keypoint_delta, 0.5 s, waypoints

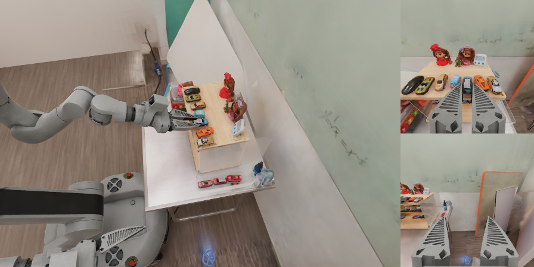R -153 650 26, 92 37 16, 18 -1 -98, 119. L -22 692 481, 86 48 19, 22 0 -98, 27. Camera 963, 0 85 53, 100 0 0

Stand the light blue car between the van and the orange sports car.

L501500501503499488499499508
